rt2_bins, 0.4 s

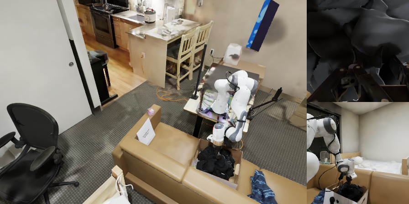R 562 121 275, 13 20 -97, 88 43 21, 47. Camera 1578 46 1680, -65 -36 -66, -48 87 0

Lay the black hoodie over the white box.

0 128 128 128 128 128 128 227
